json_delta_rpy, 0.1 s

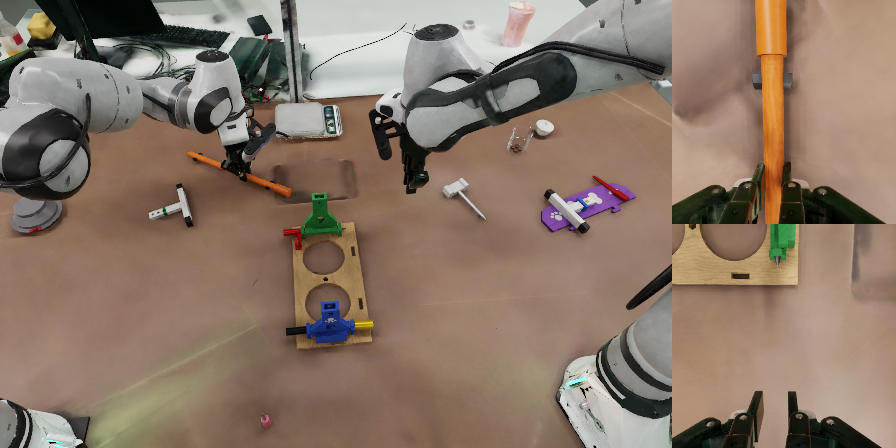R 438 -227 160, -1 0 -100, 100 2 -1, 24. L 656 167 16, -1 -1 -100, -83 56 1, 17. Camera -202 3 857, 62 -6 -79, -10 -99 0

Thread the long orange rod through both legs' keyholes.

{"right": {"position": {"x": 0.0, "y": 0.1, "z": 0.4}}, "left": {"position": {"x": -1.4, "y": 0.5, "z": 1.0}, "grip": 0.01}}
